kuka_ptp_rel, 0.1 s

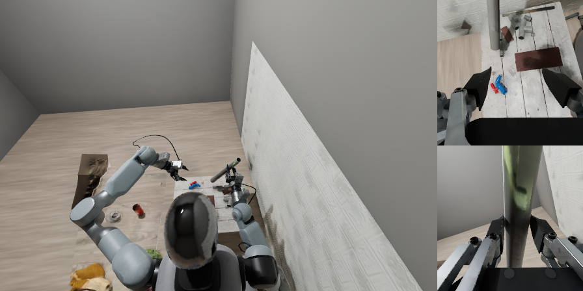R joints -62 71 16 127 39 -17 24, 557 -152 623, 99 13 4, 14 -92 -36, 32. L joints -27 -37 49 -85 -34 21 71, 538 119 568, 8 -61 -79, -99 8 -15, 69. Camera -123 -64 1553, 68 -2 -74, -4 -100 -1

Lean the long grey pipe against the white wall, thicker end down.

R: PTP_REL {A1 0.55, A2 0.38, A3 0.49, A4 0.51, A5 -0.71, A6 -1.80, A7 2.63}
R: GRIP(0.0)
L: PTP_REL {A1 0.00, A2 0.00, A3 0.03, A4 0.00, A5 -0.07, A6 -0.02, A7 -0.03}
L: GRIP(69.7)
